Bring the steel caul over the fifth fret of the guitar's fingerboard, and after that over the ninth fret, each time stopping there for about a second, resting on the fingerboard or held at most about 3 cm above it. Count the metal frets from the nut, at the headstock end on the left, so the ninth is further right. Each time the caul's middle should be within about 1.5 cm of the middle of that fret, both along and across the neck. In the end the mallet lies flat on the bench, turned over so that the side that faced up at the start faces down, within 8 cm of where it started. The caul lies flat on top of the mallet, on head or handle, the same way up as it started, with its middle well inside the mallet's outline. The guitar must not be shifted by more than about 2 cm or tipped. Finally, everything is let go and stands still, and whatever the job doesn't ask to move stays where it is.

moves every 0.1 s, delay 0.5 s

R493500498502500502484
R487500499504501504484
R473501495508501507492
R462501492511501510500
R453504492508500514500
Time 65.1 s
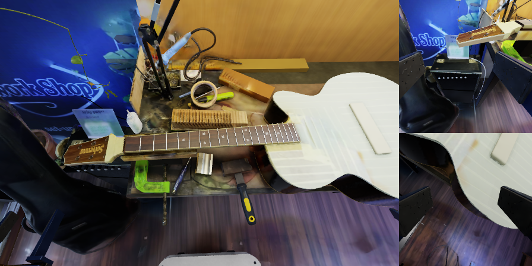C563 R612592259495585552581473552087e651579189 L414602253496538592600501504086e419585110

R470501493509501507500e608353529
R468499490514502506500e584360549
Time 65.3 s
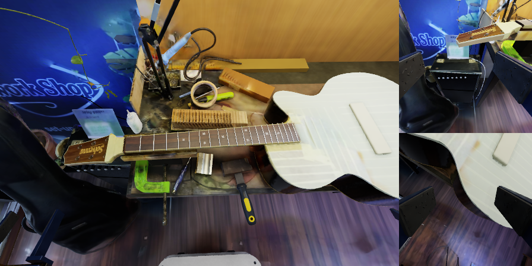C563 R610592258494584553581473552075e650581187 L415602253496538592600500504086e419585110

R462502482518505510500e545403546
R448507472521505516500e508467522
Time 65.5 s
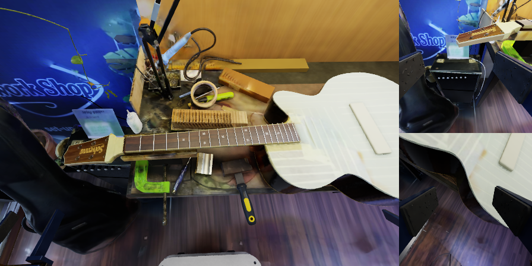C563 R601592256487579561584476548071e651582182 L414602253496538592600501504086e419585110

R433504469525503520500e481520496
R417499466527499523500e461555471
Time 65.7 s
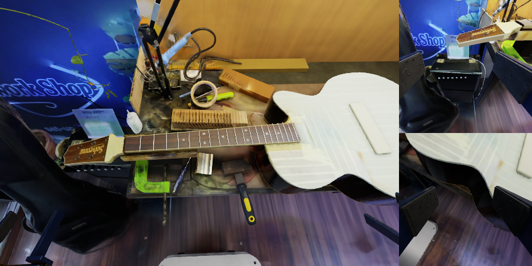C563 R593593255480576562585482549071e657577181 L414602253496538592600501504086e419585110

R414495468526498523500e452565457
R417492469524498522500e449562448
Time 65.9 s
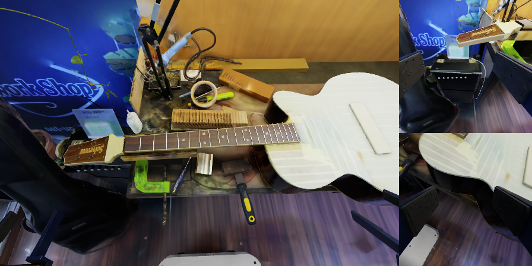C563 R586592256480571568587481546071e667563189 L414602253496538592600501504086e419585110

R430492474520498518500e454548453
R447495480515498513500e463532463
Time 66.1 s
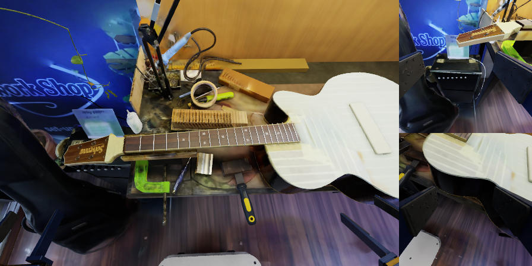C563 R582594254480564574590482540071e667561190 L414602253496538592600501504086e419585110

R473499491507500506500
R487499497504501503500
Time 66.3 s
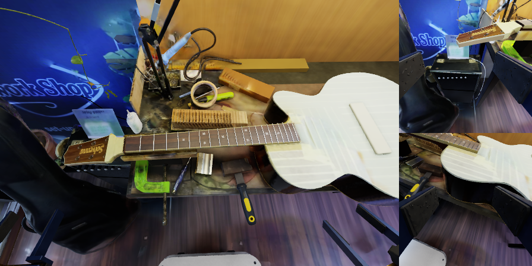C563 R572596250474552581592487537071e662569186 L414602253496538592600501504086e419585110

R493499499
R497500500
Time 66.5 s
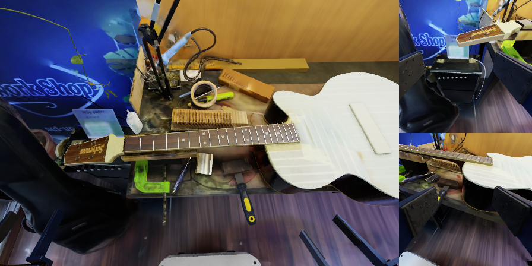C563 R558595245468536588593494536071e653579178 L414602253496538592600501504086e419585110

hold
hold
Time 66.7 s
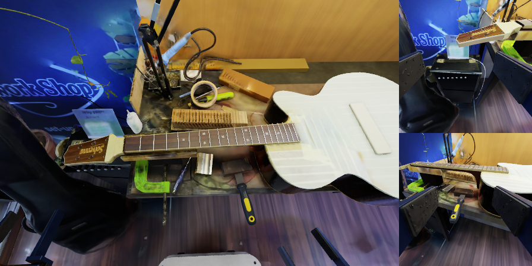C563 R548594241464526590593499538071e647585171 L414602253496538592600501504086e419585110

hold
R497505502501501500477
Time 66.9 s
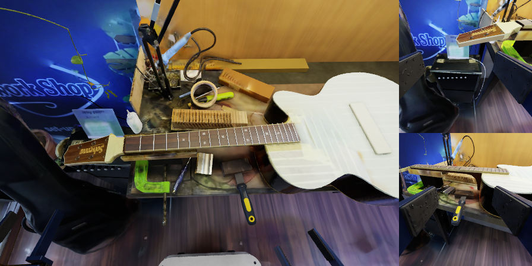C563 R547594241465523591593500536071e645586169 L414602253496538592600501504086e419585110

R495511502502502501477
R489523503505506502491
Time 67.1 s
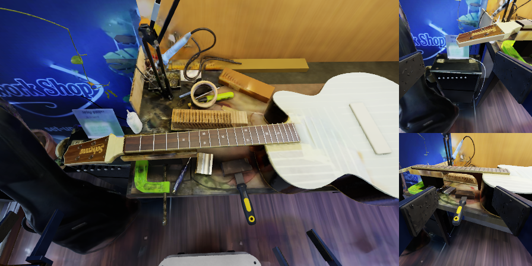C563 R547594241465523591593500536071e645587169 L414602253496538592600501504086e419585110

R484533503507508502500
R482534502507508501500
R484531503508508501500
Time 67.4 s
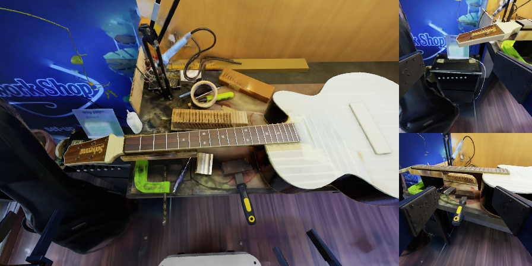C563 R546595241465523591593500536057e644587168 L414602253496538592600501504086e419585110

R488522502506506501500
R491513502504503501500
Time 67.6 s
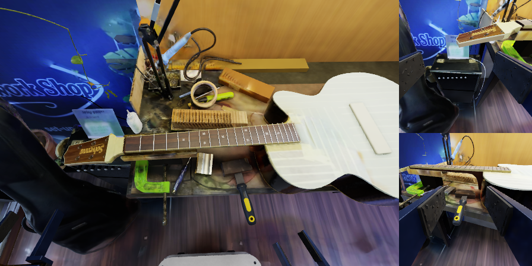C563 R545598242467520592594500533051e641589166 L414602253496538592600501504086e419585110

R496505502
hold
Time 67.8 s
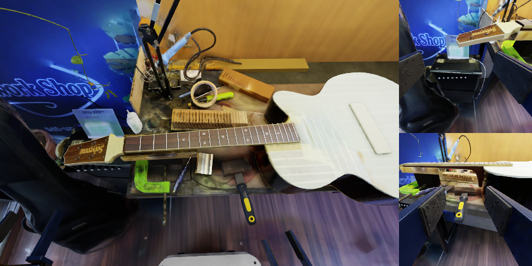C563 R541607242474514596596500526050e631592161 L414602253496538592600501504086e419585110

hold
hold
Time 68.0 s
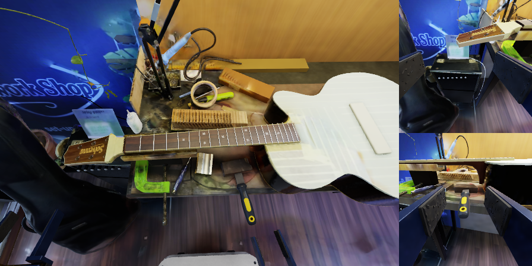C563 R538613242478509597598500522050e625594159 L414602253496538592600501504086e419585110

R498503506501500500500
R498507512502501500500
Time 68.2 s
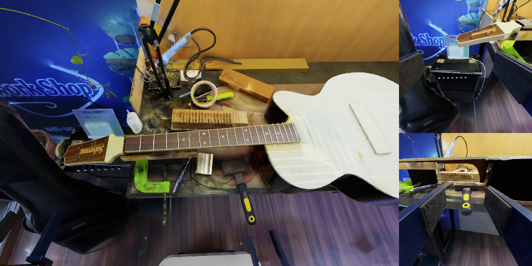C563 R537614243479508598598500521049e622595159 L414602253496538592600501504086e419585110

R497513523503501500500
R495518531504501500500
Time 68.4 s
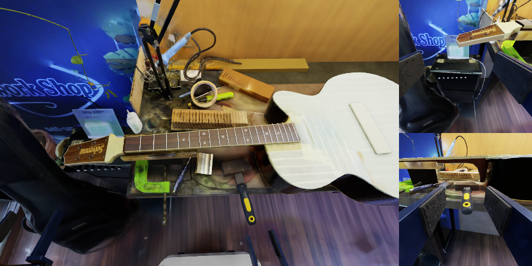C563 R537614243479508598598500521049e622595159 L414602253496538592600501504086e419585110

R495517530503501500500
R495515526
R497510519
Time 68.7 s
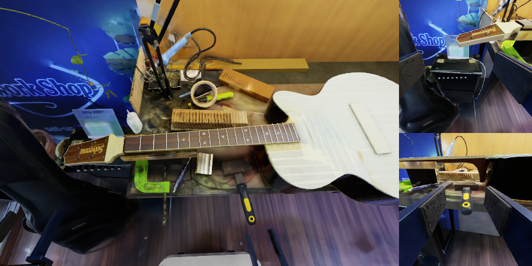C563 R537615244480507598598500520049e621595160 L414602253496538592600501504086e419585110

R498507512
R498503505501500500460
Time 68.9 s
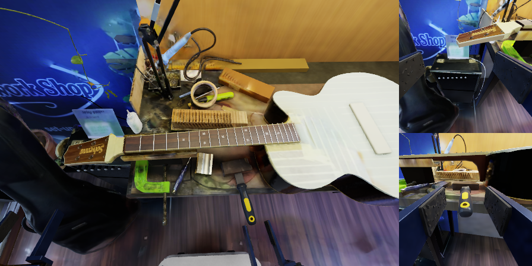C563 R536620251481504598598500519049e617595163 L414602253496538592600501504086e419585110

R499500502501500500460
R500500501500500500472
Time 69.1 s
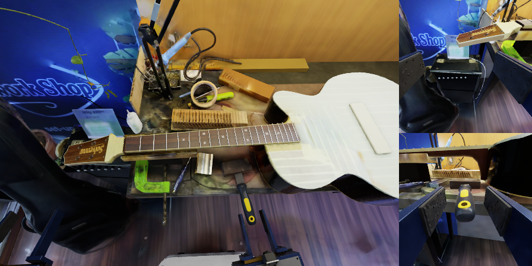C563 R535622255482503598598500518049e615595166 L414602253496538592600501504086e419585110

R500500500500500500474
R500500500500500500474
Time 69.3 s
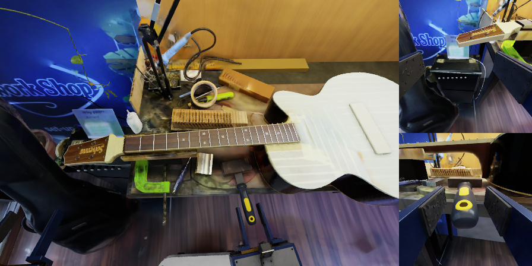C563 R535624259482503598598500518049e613595168 L414602253496538592600501504086e419585110

R500500500500500500474
hold
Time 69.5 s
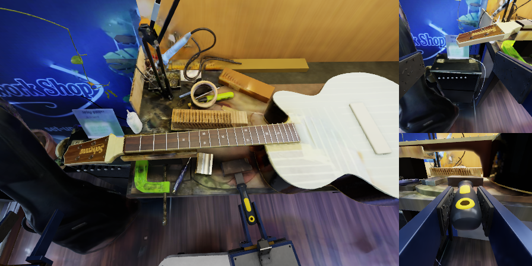C563 R534625260482502598598500518027e612595169 L414602253496538592600501504086e419585110

hold
hold
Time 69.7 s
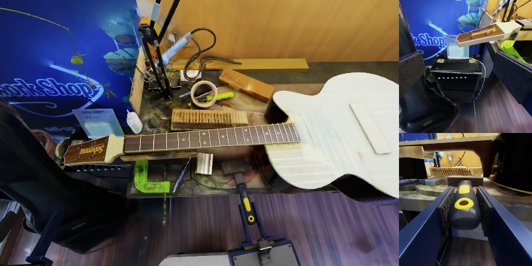C563 R534625260482502598598500518027e612595169 L414602253496538592600501504086e419585110

hold
R500495499
R500490499
R500481497502500496490
R499475494503500493490
R499479492504501479490
R499485491505502466490
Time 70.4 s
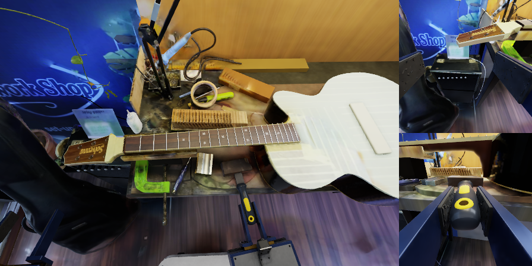C563 R534625260481502598598500519027e612595169 L414602253496538592600501504086e419585110

R499489493506502458490
R499492494506502453490
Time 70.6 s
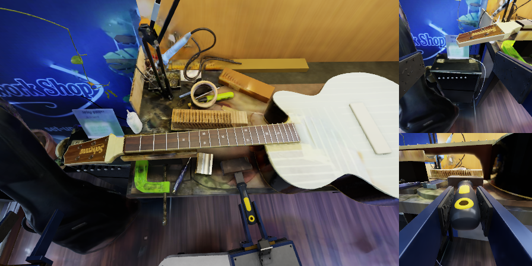C563 R534622260482502598598498518027e613595169 L414602253496538592600501504086e419585110

R500495496506501450490
R500498498506500449500
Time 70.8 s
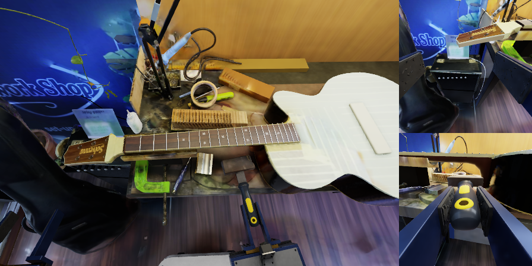C563 R534617258482501598598488518027e614595168 L414602253496538592600501504086e419585110

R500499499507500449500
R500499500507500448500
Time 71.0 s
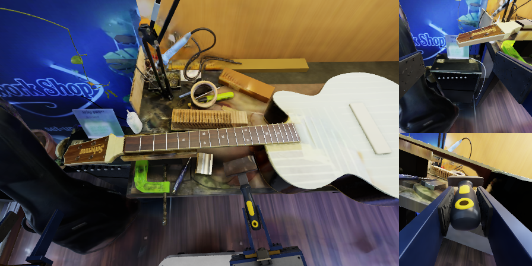C563 R534614257483501599590459516027e614596166 L414602253496538592600501504086e419585110

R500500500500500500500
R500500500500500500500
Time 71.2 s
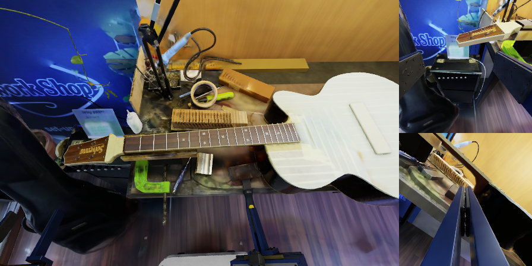C563 R534612256485501599568428511000e613596165 L414602253496538592600501504086e419585110

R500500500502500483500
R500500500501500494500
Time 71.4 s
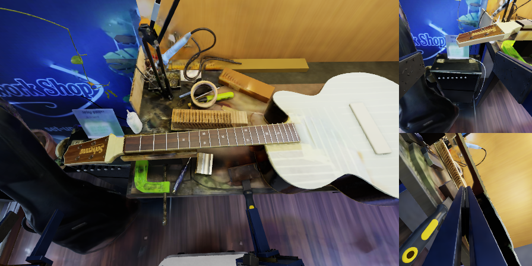C563 R533612255485501599536407506000e613596165 L414602253496538592600501504086e419585110

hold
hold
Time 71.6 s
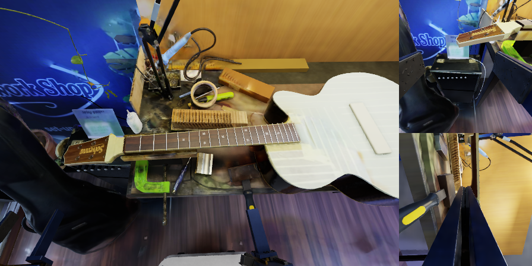C563 R533612255485501599513401503000e613596165 L414602253496538592600501504086e419585110

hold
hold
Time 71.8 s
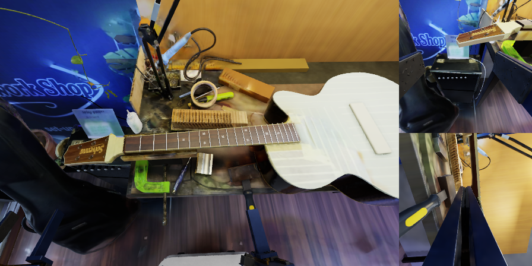C563 R533612255485501599508400502000e613596165 L414602253496538592600501504086e419585110

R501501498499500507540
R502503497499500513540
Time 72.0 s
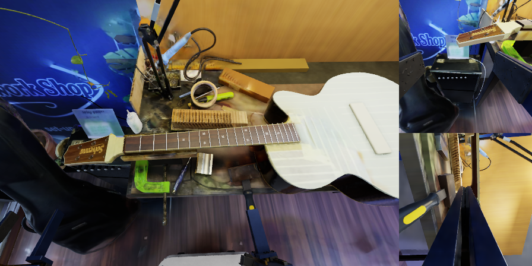C563 R533612255485501599506400502000e613596165 L414602253496538592600501504086e419585110

R504506494498499525532
R505508491497499535510
R507510489496499543500
R508512487496498549500
R508515488498496549500
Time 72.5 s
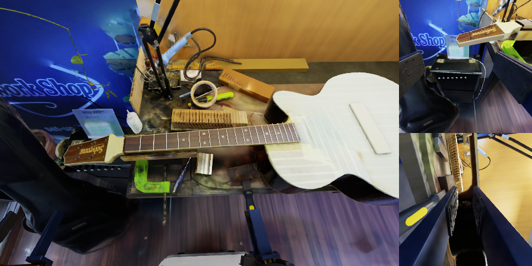C563 R534612255485500599516401502040e614596165 L414602253496538592600501504086e419585110

R508517489499496548500
R507516491499496540500
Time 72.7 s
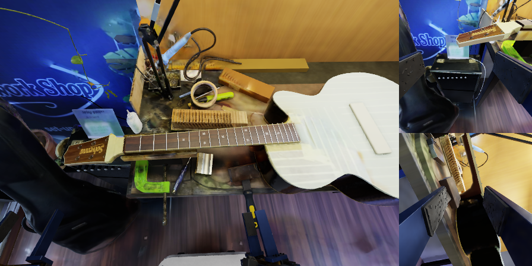C563 R535613253484499599535407505048e614596165 L414602253496538592600501504086e419585110

R506513493500496533500
R504509496501498523500
